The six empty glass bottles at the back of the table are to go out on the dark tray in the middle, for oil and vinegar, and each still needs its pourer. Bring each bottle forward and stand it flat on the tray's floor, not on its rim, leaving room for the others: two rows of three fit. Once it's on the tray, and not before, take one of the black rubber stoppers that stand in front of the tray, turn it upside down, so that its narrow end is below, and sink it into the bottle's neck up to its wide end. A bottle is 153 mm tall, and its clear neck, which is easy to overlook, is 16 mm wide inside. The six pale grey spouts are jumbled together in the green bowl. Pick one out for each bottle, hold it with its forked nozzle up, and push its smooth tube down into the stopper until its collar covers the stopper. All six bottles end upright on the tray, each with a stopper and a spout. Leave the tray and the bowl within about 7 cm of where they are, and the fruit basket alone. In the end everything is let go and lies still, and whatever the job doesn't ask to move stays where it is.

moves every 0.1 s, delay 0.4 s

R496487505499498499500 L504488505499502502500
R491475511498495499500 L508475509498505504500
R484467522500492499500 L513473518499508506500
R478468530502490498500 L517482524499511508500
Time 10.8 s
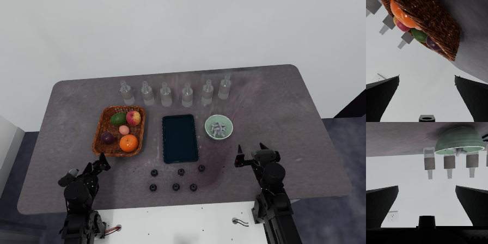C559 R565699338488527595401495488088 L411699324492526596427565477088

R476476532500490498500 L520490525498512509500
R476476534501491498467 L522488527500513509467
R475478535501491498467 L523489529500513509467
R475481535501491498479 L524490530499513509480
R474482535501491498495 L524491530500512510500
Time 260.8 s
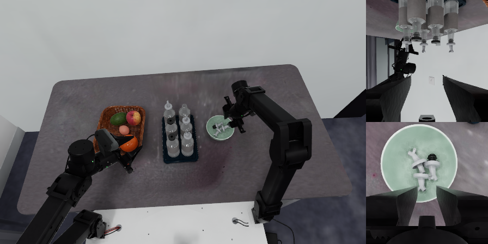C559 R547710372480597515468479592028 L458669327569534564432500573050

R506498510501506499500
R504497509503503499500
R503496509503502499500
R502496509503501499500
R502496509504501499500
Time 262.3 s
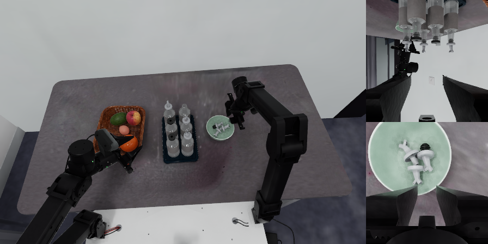C559 R549711376484598512479485597028 L458669327569534564432500573050

R496513488507499489500
R497514494508499490500
R500515500506500493500
R500514502504501495500
R500510502502501497500
R499510501
R500510501
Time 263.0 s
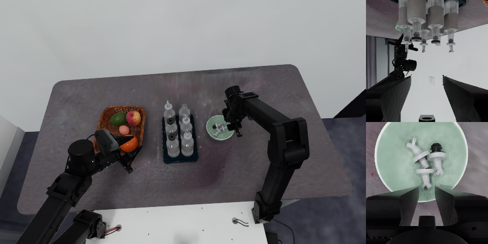C559 R549716371497598520475480595024 L458669327569534564432500573050

R500510500
R500509500
R500508501
R500509501
R500508500
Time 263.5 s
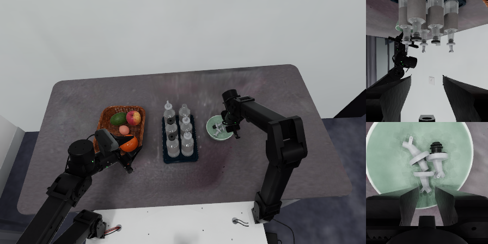C559 R549721373500597523475478594024 L458669327569534564432500573050

R501505499
R501503498
R501502498500500500476
R500502498500500500476
R500502499500500500484
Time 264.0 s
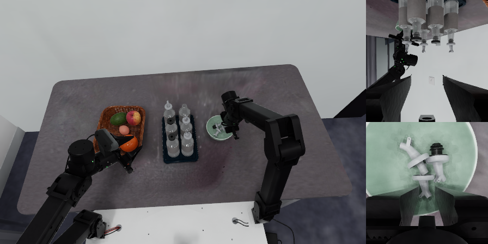C559 R549724373500597523476477594024 L458669327569534564432500573050

R500502499500500500484
R500502499500500500484
R500501498
R500501498
R500501498
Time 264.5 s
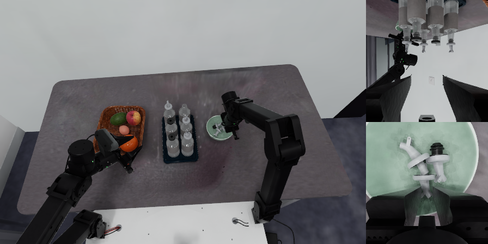C559 R549724373500597524476477594017 L458669327569534564432500573050

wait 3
R500496499
R500491499
R500483497 L510498501500506502500
R499476499 L520496502500511503500
R498465501502497500490 L528495501500516504500
R498460499501495501490 L529495501501517504500
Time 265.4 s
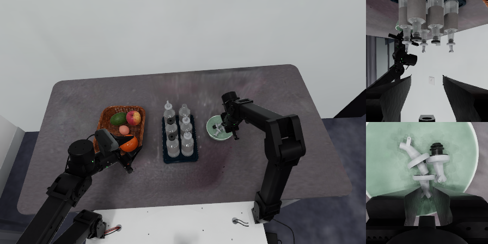C559 R549724373500597524476477594017 L458669327569534564432500573050

R499467499501495501490 L522497500501513503500
R496476496501489502490 L524496500501514503500
R493481495501482503490 L530495500500518503500
R491479495502478504490 L536494501500521503500
R489479495502477505490 L537495500500521503500
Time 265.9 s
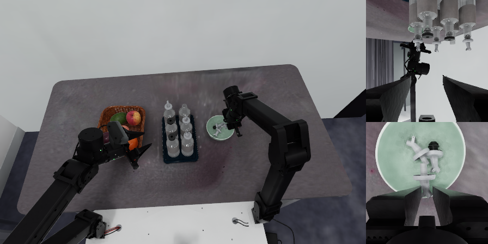C559 R549712371500597523473478594017 L467667329577538550446498584050

R488480494503476505490 L538494500501521502500
R488481494504476505490 L537494499501521501500
R488481494505476504490 L538494499500521500500
R488482494505477504490 L538494499500521500500
R492487497504484503490 L524498498500514500500
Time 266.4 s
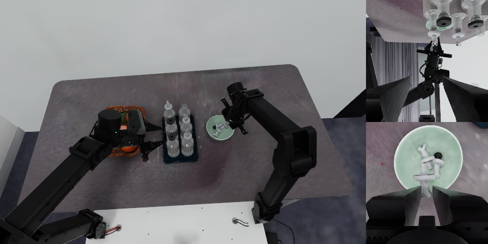C559 R546705367490597520450477584017 L483664331587542527472496596050

R491486496504484504490 L518499497500511500500
R489484495505481504490 L521497499499512499500
R488481494507478505490 L517498498499509499500
R487481494508477505490 L506502496499505500500
R486481493508477506490 L501501497
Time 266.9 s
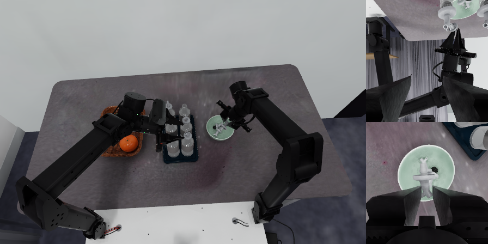C559 R543700363479596519428472564017 L498661333590543504498496600050

R486482492508476506490 L501501498
R486482492509476506490 L500501498
R486483493510477505490 L500501498
R486483492510477506490
R486483491510477506490
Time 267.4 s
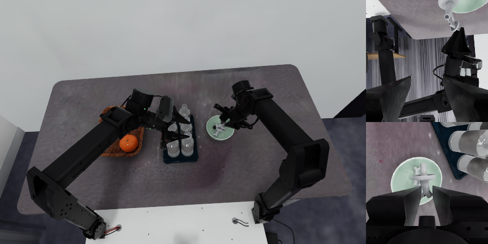C559 R538694359468593517414464536017 L503661334591542496506495600050

R486482492511477506490
R486482492511478506490
R485482492512478507490
R485482491512478507490
R485481491513478507490
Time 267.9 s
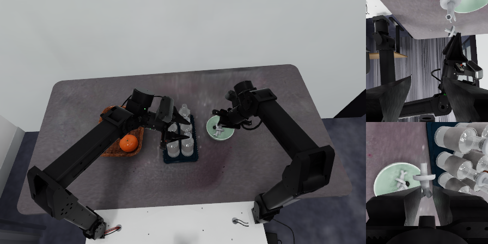C559 R534689354456589514410456502017 L503661333591542495507496600050

R485481491513478508490
R486481491514478508490
R486482491514478508490
R485481491514479508490
R485481491515479508490
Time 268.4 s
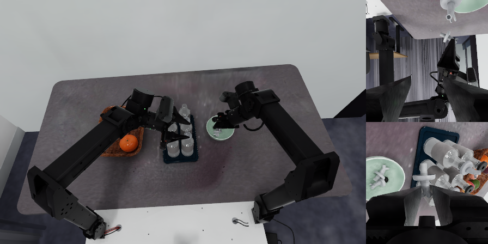C559 R529683349446583511419451468017 L503661333591542495508496600050

R485480491515479509490
R485480491515480509490
R485480490516480509490
R486479490516480510490
R486480490516480510490
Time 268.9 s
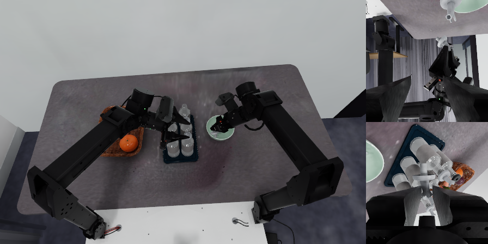C559 R525678345436577506438453438017 L503661333591542495508496600050

R486480490516481510490
R485479490517481511490
R486480489517481511490
R486480489517481511490
R486479490517482511490
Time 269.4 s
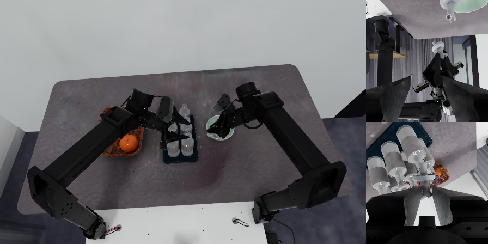C559 R520673340428569501463463415017 L503661333591542495508496600050

R490483493512488509490
R491484494511490508490
R491484494511490508490
R490484493511489509490
R492485495509491508490
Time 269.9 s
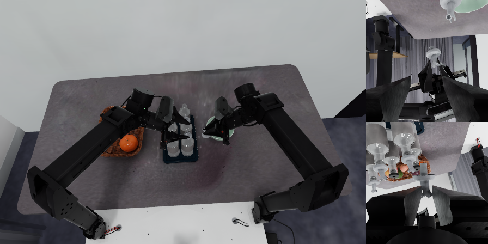C559 R516668336421561495490479403017 L503661333591542495508496600050

R493485495509492508490
R493485495509492508490
R492484494509491508490
R492486495508492507490
R494488497506495506490
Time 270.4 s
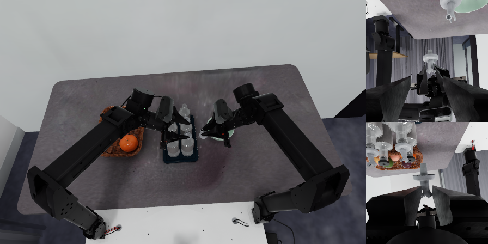C559 R514666334418556492503490401017 L503661333591542495508496600050

R496488498504497505490
R497489499503498505490
R497489499502498505490
R497489499502499505490
R498491500502499503490
